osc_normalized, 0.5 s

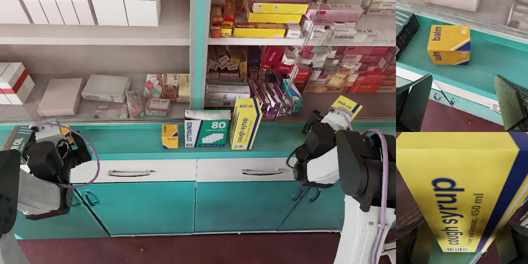R 506 -444 970, 71 -71 -2, -71 -71 1, 74. L 446 385 949, 92 31 -25, 33 -94 2, 86. Camera -8 14 1591, 63 -4 -78, -2 -100 3

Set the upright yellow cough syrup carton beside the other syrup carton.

[0.002, -0.002, 0.001, 0.000, -0.002, -0.004, -0.31, -0.004, 0.118, -0.050, -0.002, 0.036, 0.025, -1.00]
